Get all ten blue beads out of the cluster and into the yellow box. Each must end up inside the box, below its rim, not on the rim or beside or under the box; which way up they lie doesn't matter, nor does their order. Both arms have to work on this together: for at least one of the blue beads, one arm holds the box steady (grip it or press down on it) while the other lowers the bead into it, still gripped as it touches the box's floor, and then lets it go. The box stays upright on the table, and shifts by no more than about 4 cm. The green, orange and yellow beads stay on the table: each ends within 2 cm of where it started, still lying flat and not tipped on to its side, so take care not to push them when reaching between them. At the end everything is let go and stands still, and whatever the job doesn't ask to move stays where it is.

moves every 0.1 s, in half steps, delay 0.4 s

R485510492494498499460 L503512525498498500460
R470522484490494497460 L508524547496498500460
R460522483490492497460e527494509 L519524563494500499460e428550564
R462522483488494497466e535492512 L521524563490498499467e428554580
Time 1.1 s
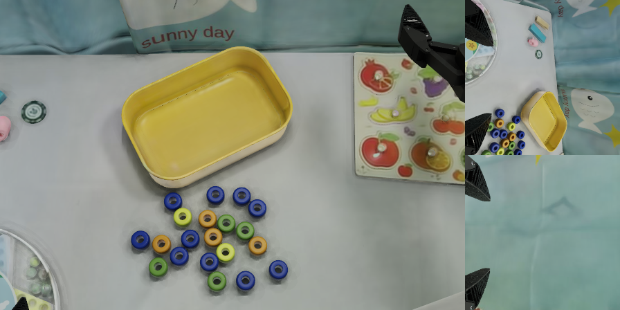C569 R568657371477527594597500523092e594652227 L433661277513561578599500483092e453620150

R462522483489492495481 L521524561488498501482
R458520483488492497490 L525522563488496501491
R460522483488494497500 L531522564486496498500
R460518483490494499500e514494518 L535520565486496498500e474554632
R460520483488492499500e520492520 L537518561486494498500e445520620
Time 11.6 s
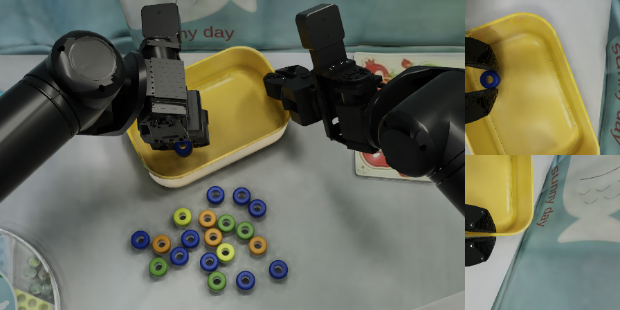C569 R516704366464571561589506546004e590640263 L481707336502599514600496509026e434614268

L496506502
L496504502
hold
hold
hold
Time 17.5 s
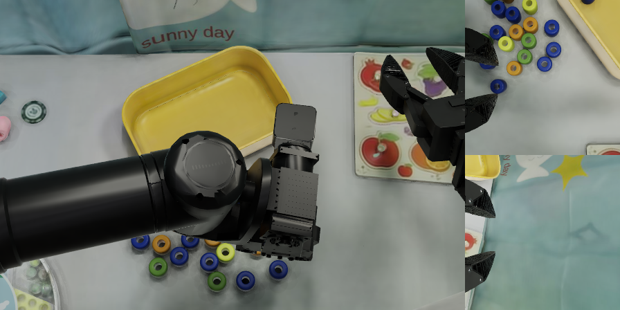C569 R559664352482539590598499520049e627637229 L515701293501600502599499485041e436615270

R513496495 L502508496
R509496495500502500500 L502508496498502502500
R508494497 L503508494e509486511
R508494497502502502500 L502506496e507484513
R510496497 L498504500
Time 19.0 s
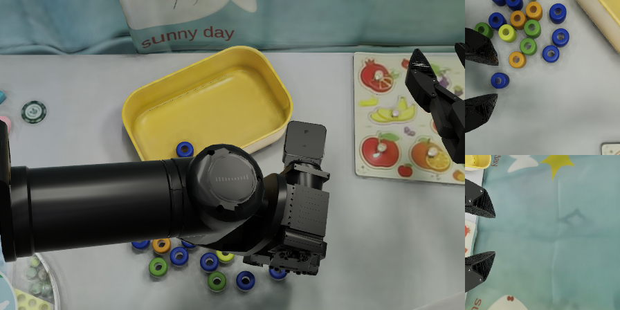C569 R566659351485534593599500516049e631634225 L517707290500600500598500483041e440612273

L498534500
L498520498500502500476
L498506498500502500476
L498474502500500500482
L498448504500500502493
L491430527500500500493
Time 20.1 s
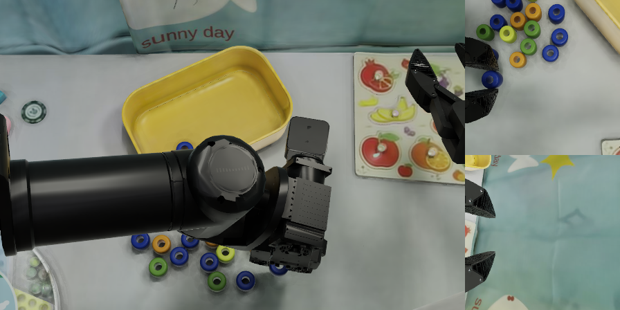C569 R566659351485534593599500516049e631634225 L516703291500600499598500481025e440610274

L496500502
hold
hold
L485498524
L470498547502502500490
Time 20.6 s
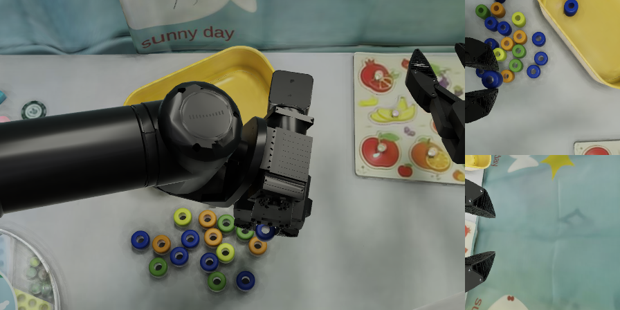C569 R566659351485534593599500516049e631634225 L512695300501600500598500482025e436602276

L462498566506500501490
L462498566508500499490
L464498564506502499490
L462496562506502501490
L462496566506502501490
L464498562504502500490
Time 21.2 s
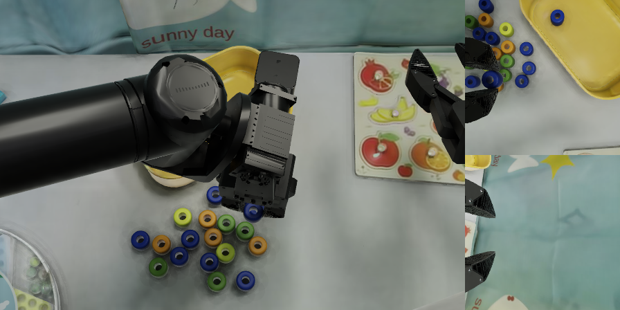C569 R566659351485534593599500516049e631634225 L507695308501600502598499480025e436600277

L464498564506500501490
L464498564506502501490e511500505
L464502562506502501490e515504506
L471506561504500498490
L474522553504502498490
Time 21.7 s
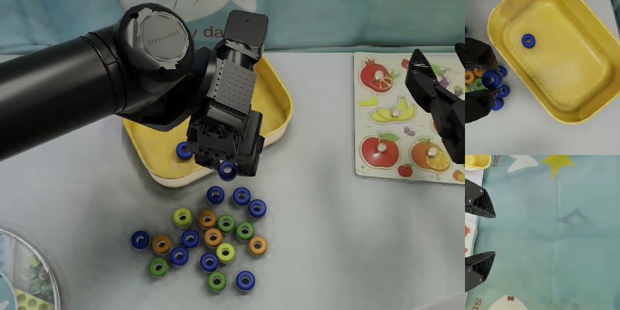C569 R566659351485534593599500516049e631634225 L498695324502600506597500477025e438597278

L474534551506500499490
L482550532504500500490
L490562519504502500490
L499556510
L498546504
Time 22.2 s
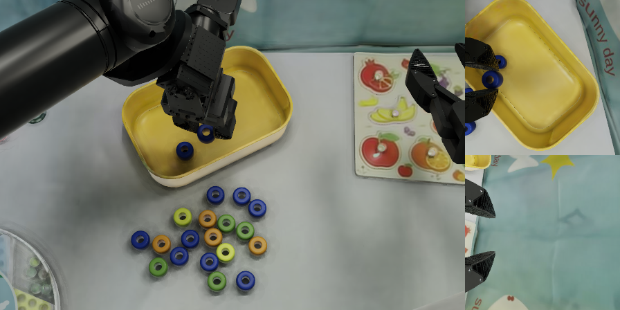C569 R566659351485534593599500516049e631634225 L490698339503599512597500474025e443597280

L500530504
L498518502
L498508502500500500514
L498504502500500500510
L498502500500500500507
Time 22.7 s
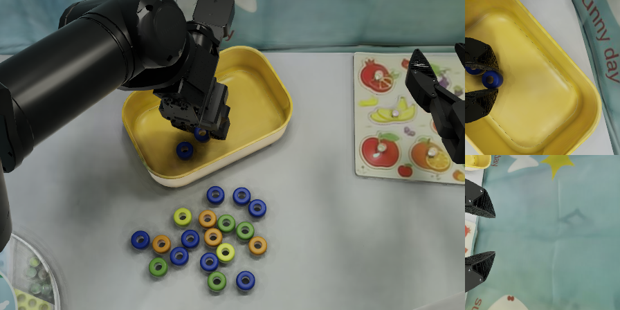C569 R566659351485534593599500516049e631634225 L488710343503599514596501473025e449602281

L500500500
hold
hold
hold
L499474494
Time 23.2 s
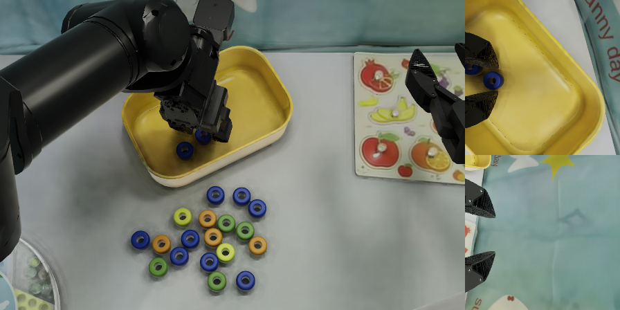C569 R566659351485534593599500516049e631634225 L488712343503599514596501473033e450602281

L499448488
L509428473e442494483
L515424456e433500474
L525438445498500496509
L521450446500500498509
L514474467500500498507
L505492489
hold
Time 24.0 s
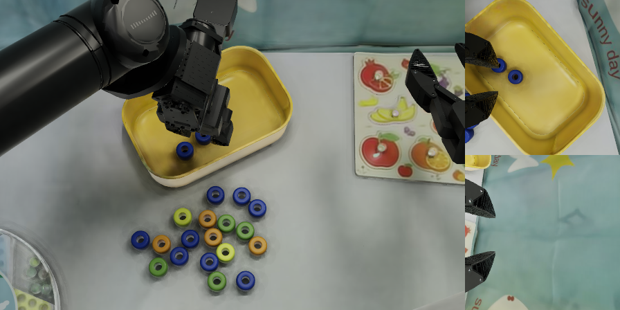C569 R566659351485534593599500516049e631634225 L489698335502599513596502474034e439601278

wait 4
L515508476500512502500e502502500
L544530415493538505500e510510501
L569554341487564509500e522518505
L571562297483578508500e526522505
L548550300481576508500e526520503
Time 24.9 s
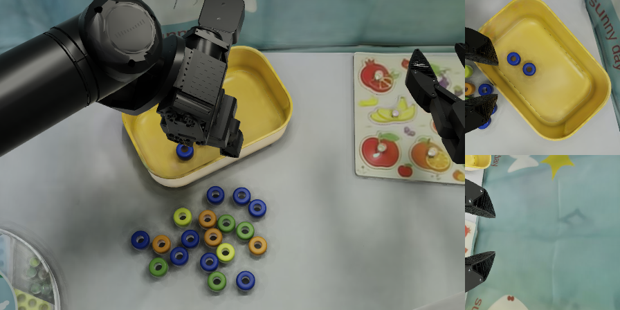C569 R566659351485534593599500516049e631634225 L491694329502599513596501473042e434601275

L523530362487550507500e520514502
L507512442494520501500e508506501
L499504490
hold
hold
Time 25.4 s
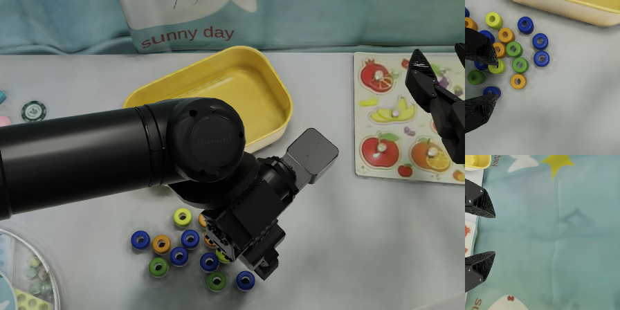C569 R566659351485534593599500516049e631634225 L505704291501600501568501427042e438604276

hold
L500516500
L502534498
L503540494
L501538494
L498520496500500502475
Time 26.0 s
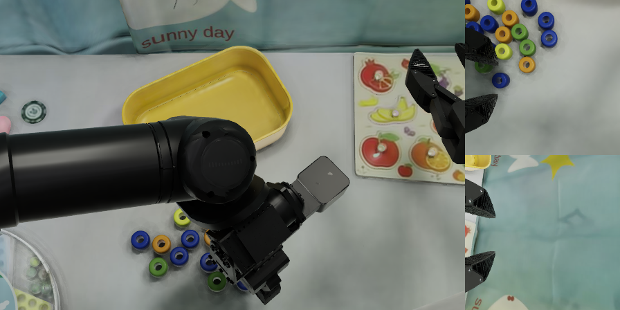C569 R566659351485534593599500516049e631634225 L505706287500600500564500423042e439605276

L498506496500500502475
L502482498500500500481
L504464498500500500493
L503442506500502500493
L499428512500502500492
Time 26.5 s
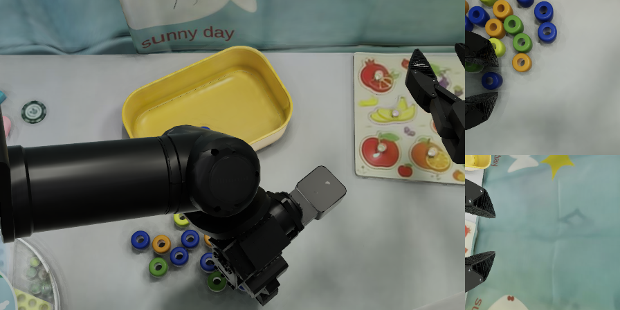C569 R566659351485534593599500516049e631634225 L506713286500600500564500423031e441608275

L490428537
L483438556
L489464543
L496488518
hold
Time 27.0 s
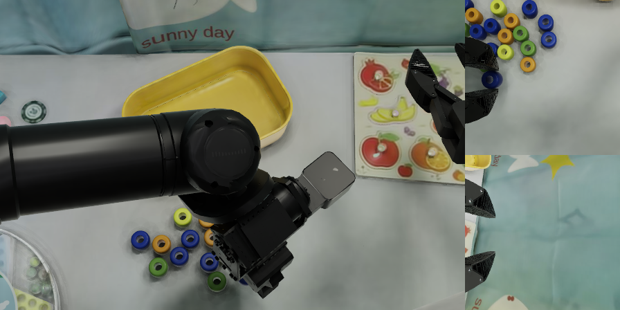C569 R566659351485534593599500516049e631634225 L506701287500600499563499423026e439603277

hold
L481500522
L465500544500502500490
L456498565
L458498563502502500490
L458498562
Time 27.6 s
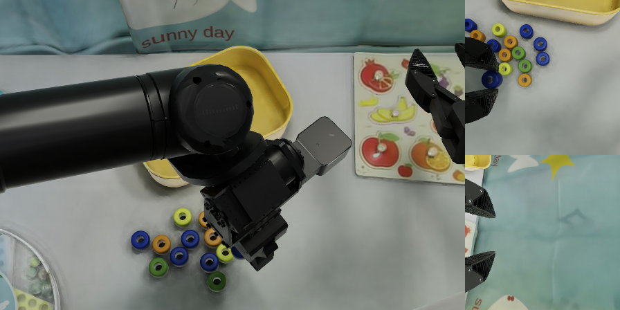C569 R566659351485534593599500516049e631634225 L504695294500600499563499422026e438597279

L458496562
L458496562500502500490e501466508
L458496562e505458511
L454496563
L455500559502502502490
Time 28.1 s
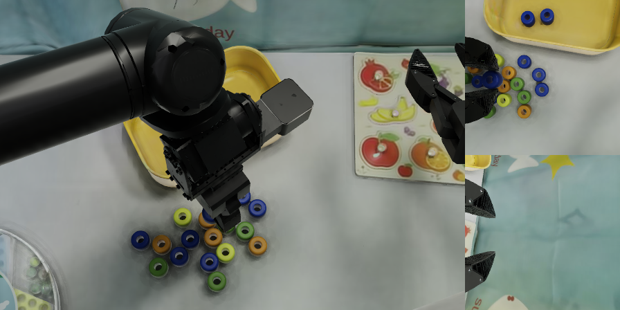C569 R566659351485534593599500516049e631634225 L493695308500600500561500421026e438595279

L457502557
L457502557502502500490e513470510
L459518556502504500490e517480510
L453532553
L470552531500502504490
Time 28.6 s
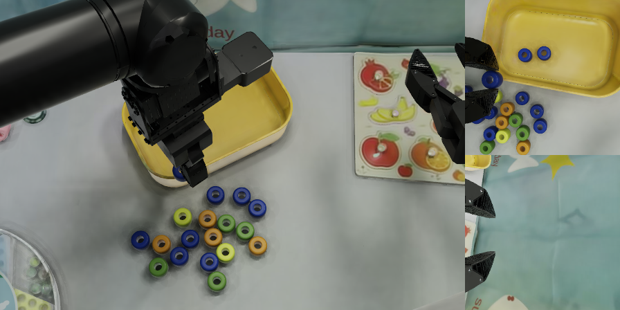C569 R566659351485534593599500516049e631634225 L482695323500600499560499420025e439589281

L482566516
L494564501
L494556497498502500490
L498536498
L498522498
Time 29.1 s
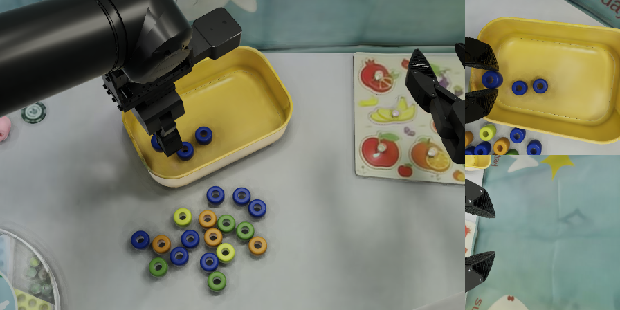C569 R566659351485534593599500516049e631634225 L474702335500600501558501418025e443588282

L500510500500500500514
L500504500500500500510
L500502500500500500507
hold
hold
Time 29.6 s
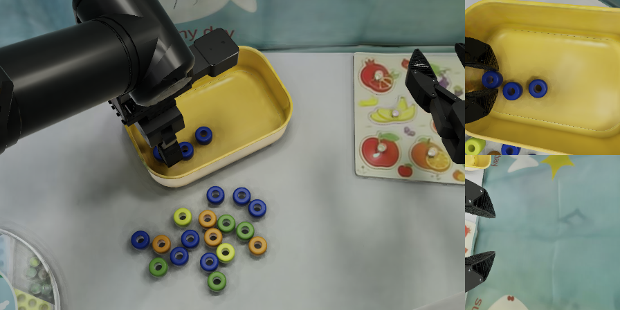C569 R566659351485534593599500516049e631634225 L473712335500600500557500418026e447594282

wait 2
L500476498
L498450496
L496428481
L494424465
L494436453500500500508
L494446451502500500508
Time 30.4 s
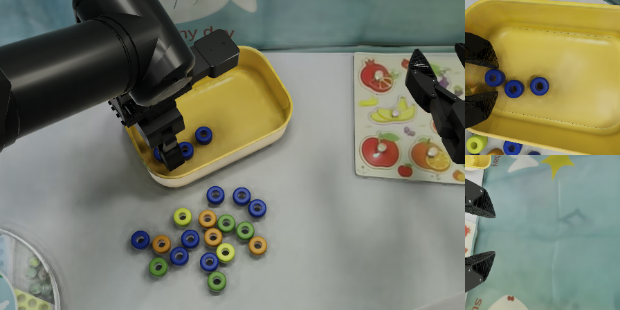C569 R566659351485534593599500516049e631634225 L473710334500600499557499418034e445593282

L499470472502502498507
L501488494
L502496502
L502496502
L502496502
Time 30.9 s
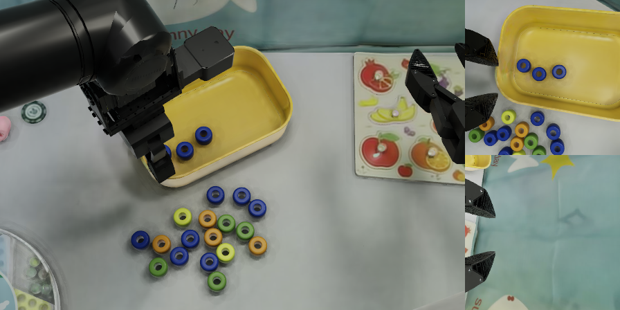C569 R566659351485534593599500516049e631634225 L471695324499600500557500418040e434584279

L502496502
hold
hold
hold
hold
L495504493500504502500e496498498
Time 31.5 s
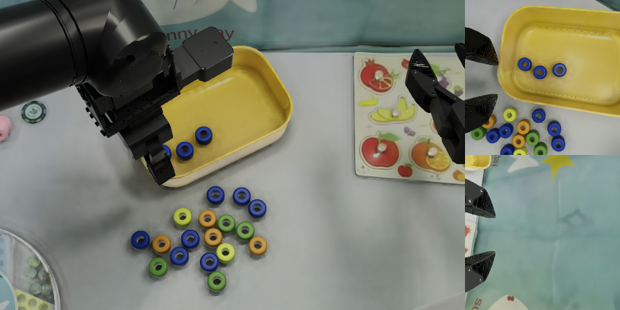C569 R566659351485534593599500516049e631634225 L471694324500600500557500418042e432583278

L485516474502516504500e483496492
L476530445502530504500e468492482
L474538412500538504500e457490475
L480538395496538502500e455490470
L492530396494532497500e463492473
L497518425494520497500e474492481
L496508465496508500500e489496493
L499502494
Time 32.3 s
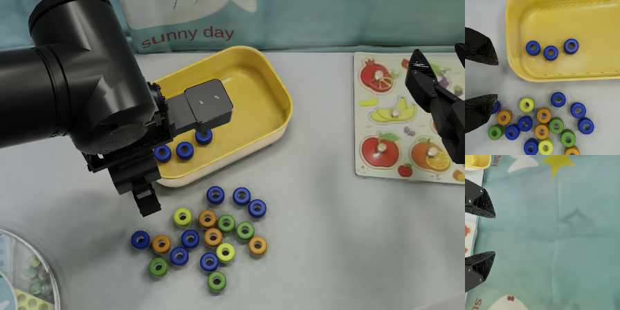C569 R566659351485534593599500516049e631634225 L468699313498600503537503407042e426582274

hold
hold
hold
L498530498500500500496
L496558498
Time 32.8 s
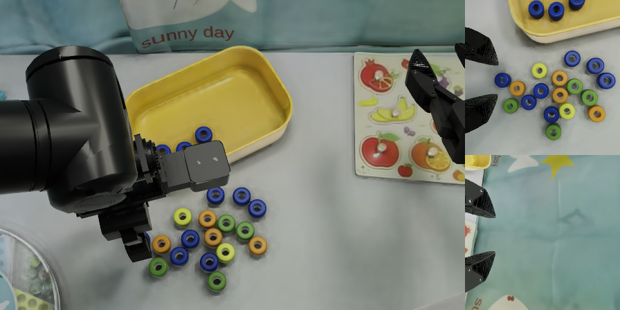C569 R566659351485534593599500516049e631634225 L467702301500600500525500403042e422581271

L495558489
L497544492
L498522498500500500478
L496508498500500500478
L494482499500500500484
L490464499500500500493
L495442505500500500493
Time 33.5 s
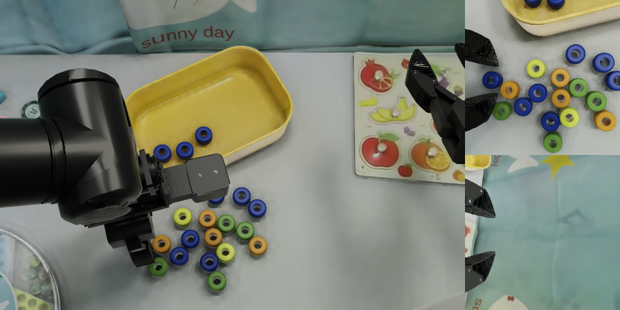C569 R566659351485534593599500516049e631634225 L467712301500600500525500403036e423586272

L503428508500500500493
L518428534
L526436551
L518462538
L506486517
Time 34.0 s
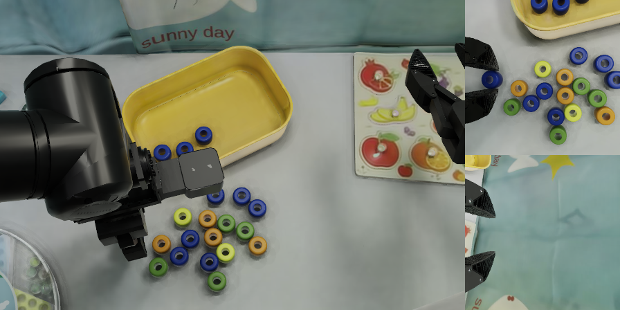C569 R566659351485534593599500516049e631634225 L466705300500600499525499403025e421582271

hold
hold
hold
L505502527502492500490
L509500556504486498490
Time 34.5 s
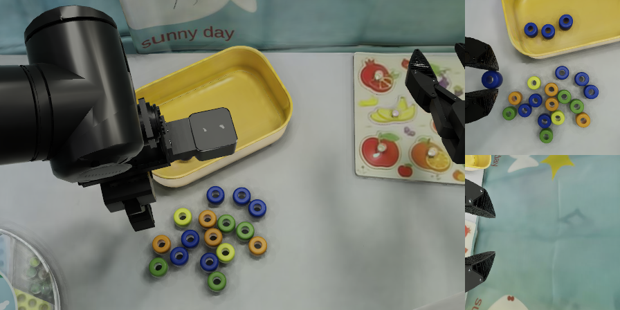C569 R566659351485534593599500516049e631634225 L470694307500600500525500403026e424576273

L513498574506486497490
L516500572506484497490
L516502570506484499490
L516500570506484499490
L516502570506484497490
L514506572506484497490
L512522566506484497490
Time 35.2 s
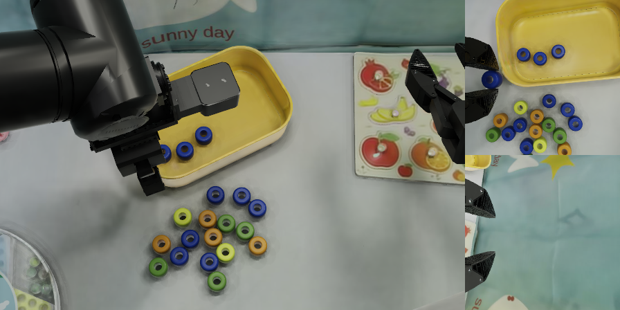C569 R566659351485534593599500516049e631634225 L472694322501600504536503407026e429578277

L513534560506484497490
L509552541506484499490
L509562529506484499490
L507562511502490498490
L503552506
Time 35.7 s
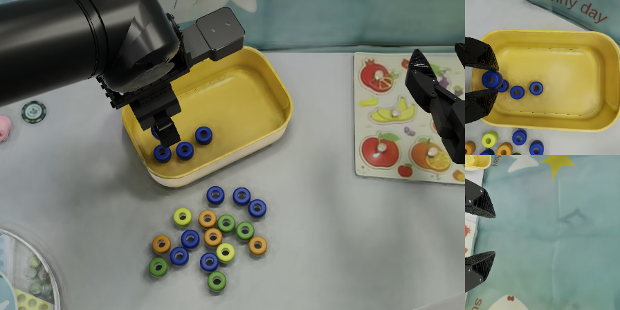C569 R566659351485534593599500516049e631634225 L475697340502599510550508413026e439583281

L502534504
L498522502
L498512500500500500514
L498506500500500500510
L500502500500500500507
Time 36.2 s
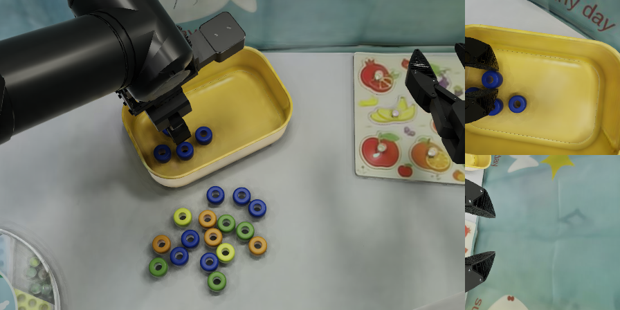C569 R566659351485534593599500516049e631634225 L476710345502599514557510418026e446593282

hold
hold
hold
hold
L500474496
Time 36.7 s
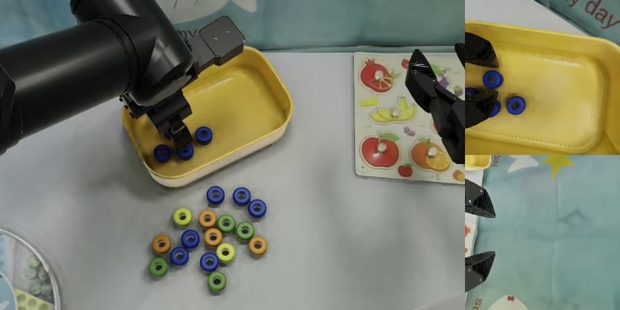C569 R566659351485534593599500516049e631634225 L476712345502599513557510419034e447594282

L501446490
L518426480
L534424468
L545434461
L545444463
L527468477
L511488495
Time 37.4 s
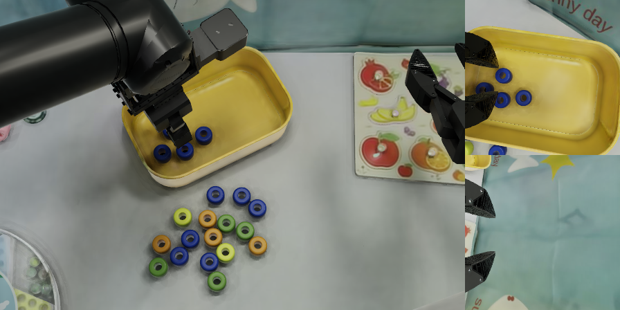C569 R566659351485534593599500516049e631634225 L478702341501599513558510419034e443589282

hold
hold
hold
L508498501500506500500e502496500
L528498499502520500500e511490505
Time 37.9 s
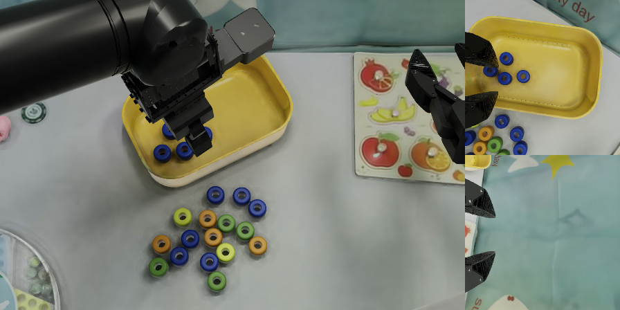C569 R566659351485534593599500516049e631634225 L484693335502599513557510418034e440584282

L555500494504536498500e521482511
L575504481500552500500e531476512
L575506465498564504500e539472515
L569508446493572507500e541468513
L546510431488570513500e539468511
L525510428486562514500e535470508
L507508438488550515500e528474505
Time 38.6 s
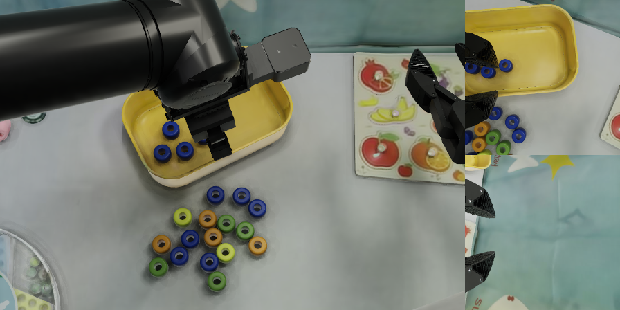C569 R566659351485534593599500516049e631634225 L496693334507599513530510405034e444581283

L495506461493530511500e516484502
L496502483498512504500e506492501
hold
hold
hold
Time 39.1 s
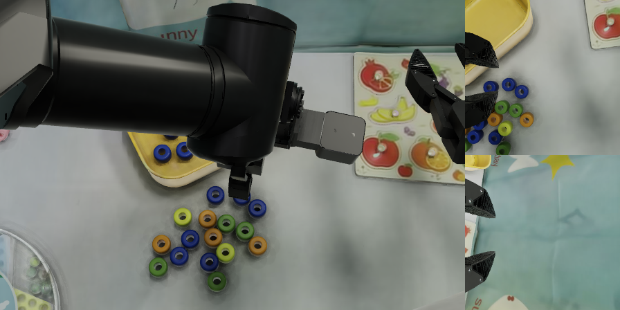C569 R566659351485534593599500516049e631634225 L505695319501600501477501403034e453575286

hold
L500528498
L500556498
L499572494
L498572496
L498558498e500558496
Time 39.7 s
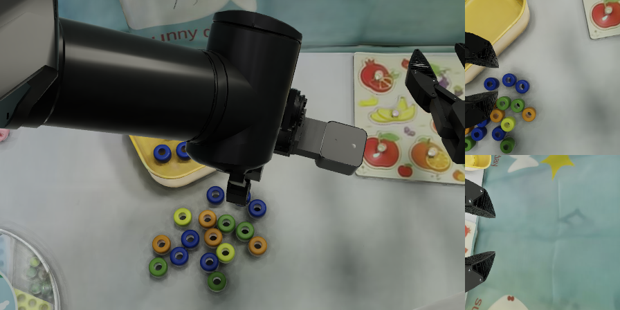C569 R566659351485534593599500516049e631634225 L505696318500600501473501404034e454575286

L498544496e495552493
L505522495498498500483
L502504498498498500483
L497480506500500500487
L491462509500500500493
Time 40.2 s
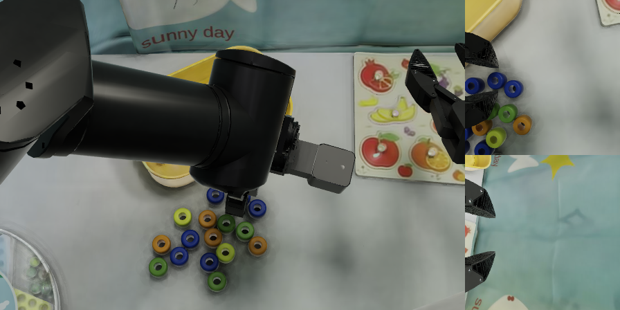C569 R566659351485534593599500516049e631634225 L504711317500600501473501404034e456585286

L491438511500500500493e468470496
L495424511500500498493e466464496
L490428529
L476436550
L479464538
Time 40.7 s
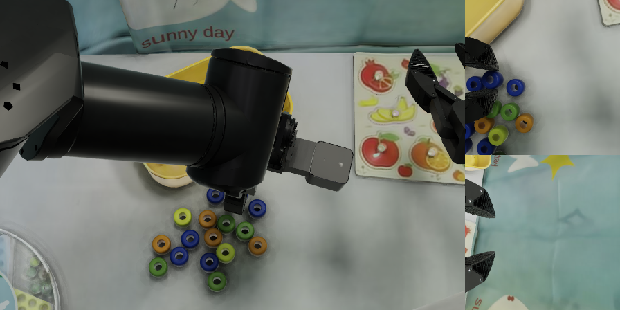C569 R566659351485534593599500516049e631634225 L503708317499600499473499404025e454585285

L490488517
hold
hold
hold
L499500528504494500490
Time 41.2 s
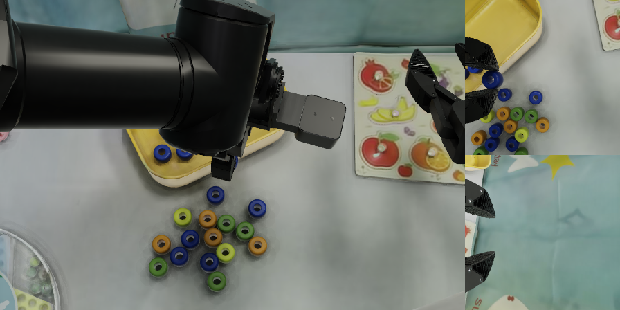C569 R566659351485534593599500516049e631634225 L500694324500600500473500404025e448577285

L497500556508490499490
L498502570510488497490
L497506572510488497490
L498520566510488497490
L499534562508488497490
L501552542508488497490
L503562529508488497490e517566494
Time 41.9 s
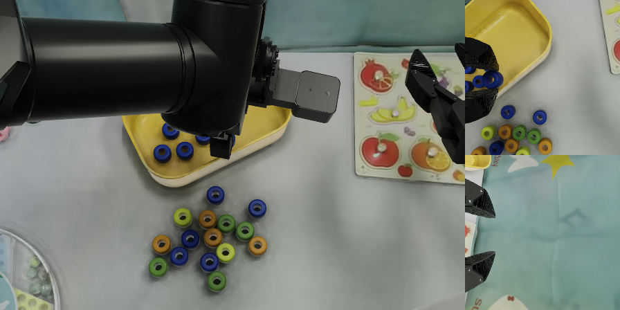C569 R566659351485534593599500516049e631634225 L498695335501600505480505402025e450580285

L505560511504492498490e515562492
L503552504
L503532504
L502518504
L502508504500500500514
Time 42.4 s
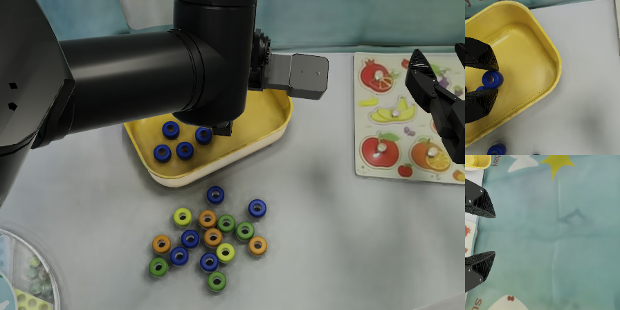C569 R566659351485534593599500516049e631634225 L498706347502599513489514402025e455591285

L502504502500500500510
L500500500500500500507
hold
hold
hold
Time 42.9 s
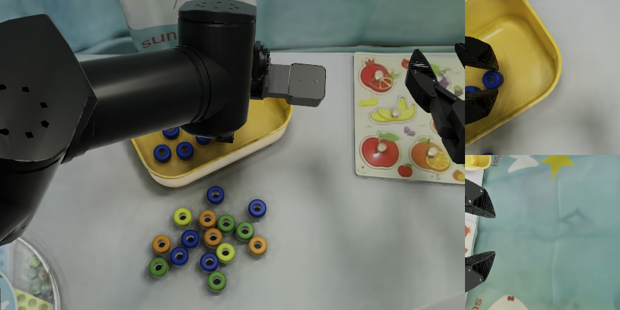C569 R566659351485534593599500516049e631634225 L499712348502599513491514401030e458597284

hold
L499474494
L499446490
L509426475
L517424456e456458499
L525436445500502498509e460470495
L527446443500502498509
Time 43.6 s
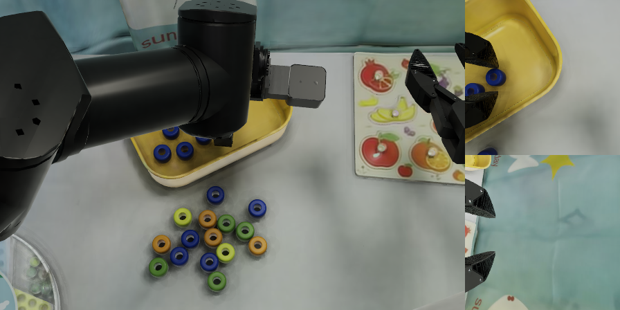C569 R566659351485534593599500516049e631634225 L498709346502599513491513401034e456595284

L518468468500502498506
L509488491
hold
hold
hold
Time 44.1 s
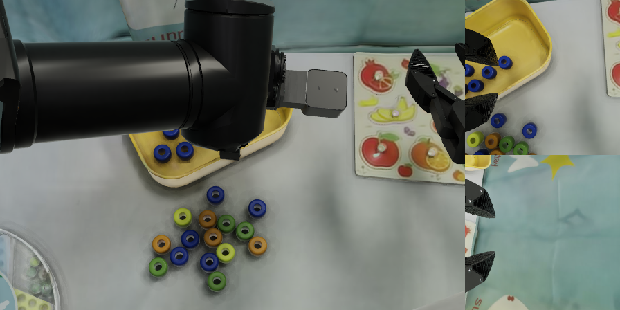C569 R566659351485534593599500516049e631634225 L502694335502599513491513401041e448586284

L504500500500498498500e500502500
L507504495500494496500e498504500
L512508485499488492500e494506497
L517512478497482488500e490508497
L519514474498478486500e489512495
L518514468496474485500e485514494
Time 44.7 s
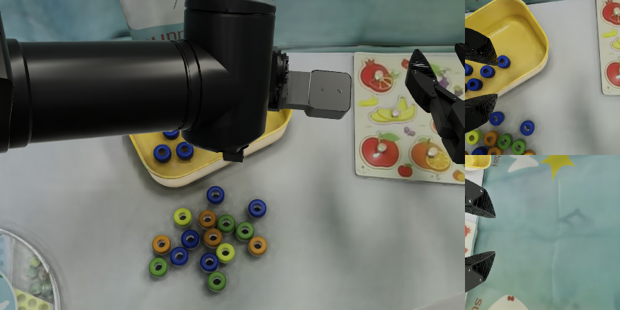C569 R566659351485534593599500516049e631634225 L502693335503599514492514401041e447585284

L517512462496472485500e483514492
L515508461495470487500e483514492
L511506457493470489500e483514492
L507502457493472491500e483514492
L503500456493472495500e483514492
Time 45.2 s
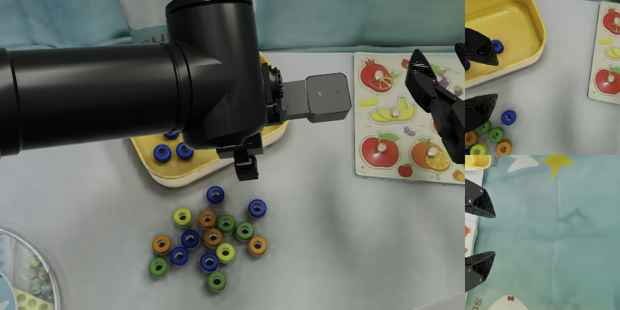C569 R566659351485534593599500516049e631634225 L507696328512598513513512401041e444588283

L501496458492474497500e487514492
L501494462492480497500e487512492
L498494470492484499500e489510493
L499496476494488501500e495508495
L502498486496492500500e496506498
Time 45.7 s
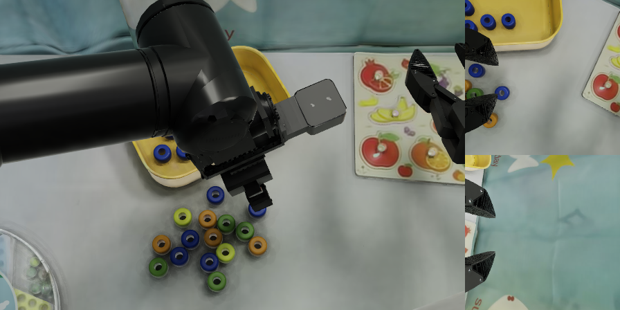C569 R566659351485534593599500516049e631634225 L508697317516598512539505408041e440591281

L498500496e496502498
hold
hold
hold
hold
